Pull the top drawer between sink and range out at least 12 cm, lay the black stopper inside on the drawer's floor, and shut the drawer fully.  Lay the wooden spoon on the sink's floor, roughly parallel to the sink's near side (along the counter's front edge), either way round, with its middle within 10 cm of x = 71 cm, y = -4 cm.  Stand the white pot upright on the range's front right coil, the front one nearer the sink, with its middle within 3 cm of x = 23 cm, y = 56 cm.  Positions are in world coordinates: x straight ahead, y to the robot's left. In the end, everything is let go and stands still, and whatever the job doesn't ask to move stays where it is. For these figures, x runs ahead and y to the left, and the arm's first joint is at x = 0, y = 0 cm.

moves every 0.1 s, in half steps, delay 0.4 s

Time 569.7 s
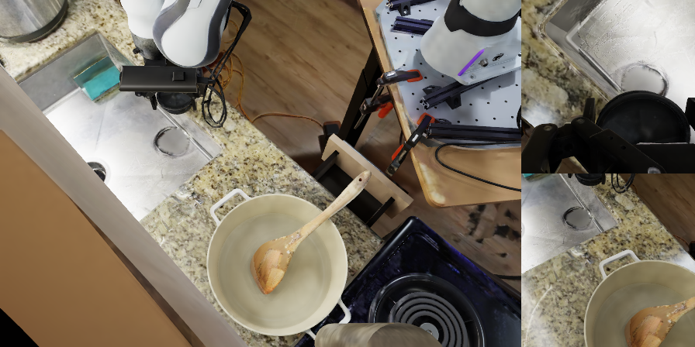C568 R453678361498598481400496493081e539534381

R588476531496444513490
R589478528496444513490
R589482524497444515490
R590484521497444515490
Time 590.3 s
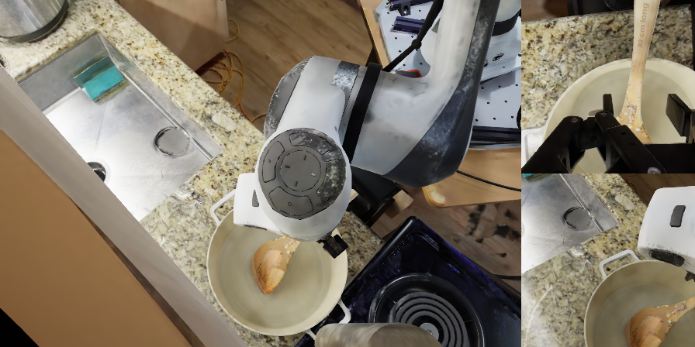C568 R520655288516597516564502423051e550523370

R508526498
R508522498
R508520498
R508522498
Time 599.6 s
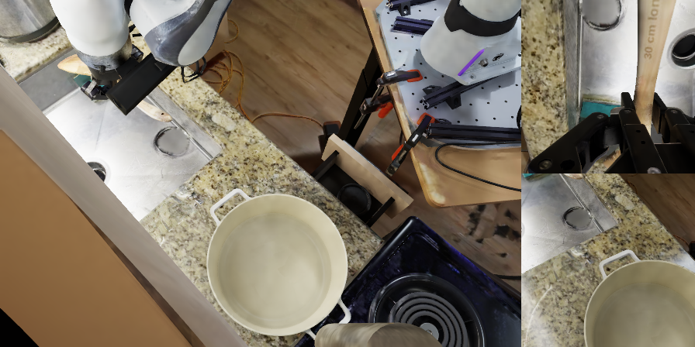C568 R423664361479596519435501424017e534542382

R474608466499520503490
R474586468499516503490
R474586471499510503490
R474588475499508503490
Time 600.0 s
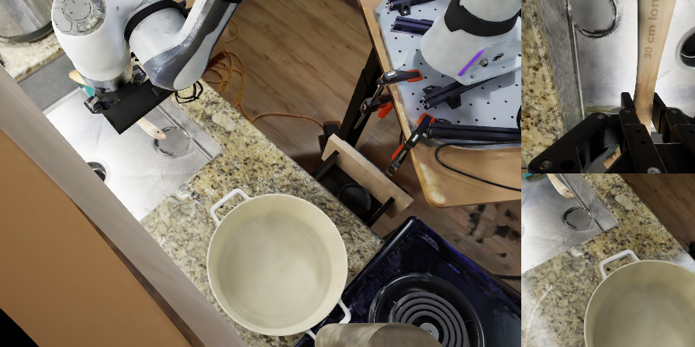C568 R422678361482596522427501432017e530553378

R475592477499506503490
R476602476
R476608476
R476602476
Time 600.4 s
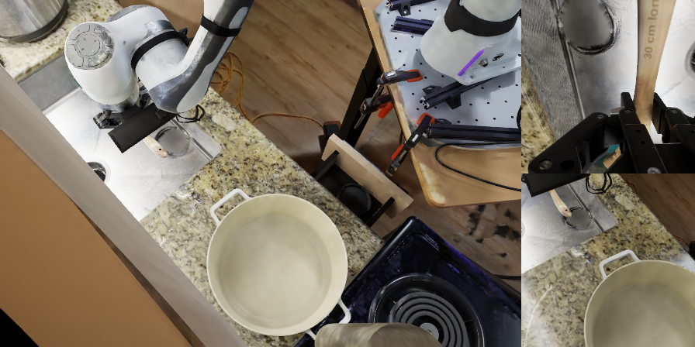C568 R421690359483596523422501437017e527564376

R476598476
R477588478
R477578478498498505490
R477560478498498505490
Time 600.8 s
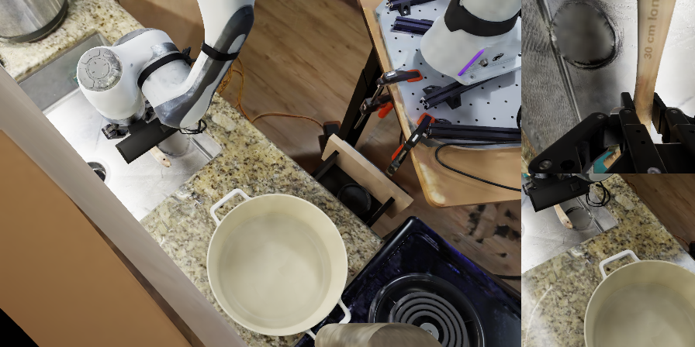C568 R422704359485596523421502439017e526575374

R478550480498498505490
R481544481
R485540483
R487536484
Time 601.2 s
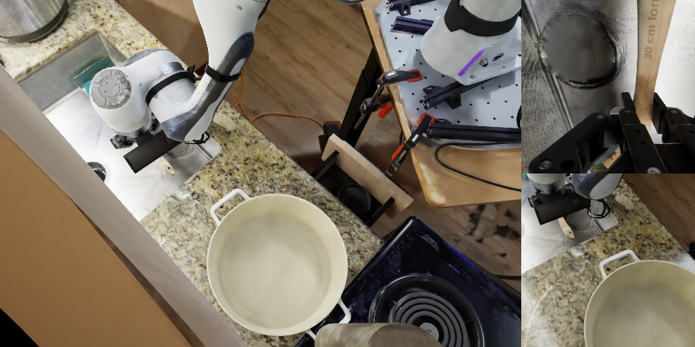C568 R422714359484596524420502440017e526586373

R489534483
R491532482
R491532482
R492530484
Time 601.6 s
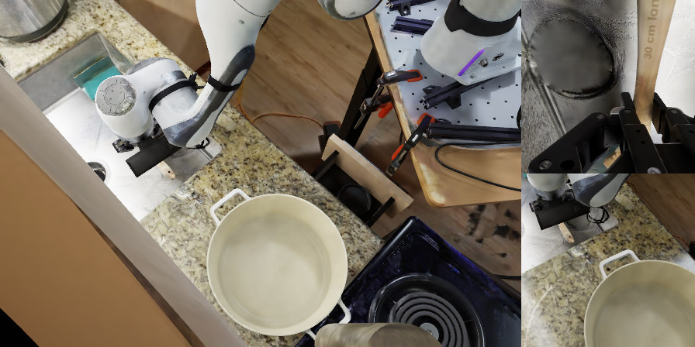C568 R421719359483596523420501440017e527592373

R493526486
R494520485
R494514485
R494510485
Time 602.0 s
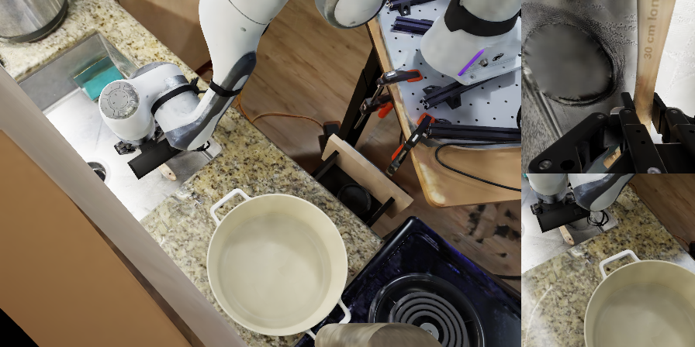C568 R420722359483596523420500440017e528596373

R494510485
R497510486
R495508487
R493504490
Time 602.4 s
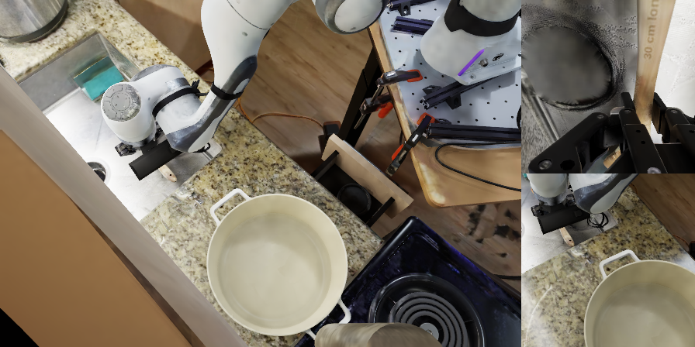C568 R420723359482596523420499440017e529599373

R491500491
R491498491
R491498491
R492498493
